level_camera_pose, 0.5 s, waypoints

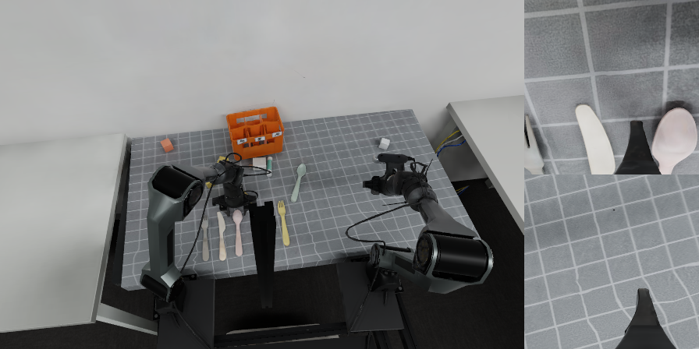R 354 825 473, 4 88 47, 100 0 -8, 37. L -107 948 447, 1 99 -11, 100 0 4, 47. Camera 970, -2 85 53, 100 2 0
R589706368504588547600500492037 L473737362501599489600500504047

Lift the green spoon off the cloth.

R589706368504588547600500492036 L520722376509598518596496473043
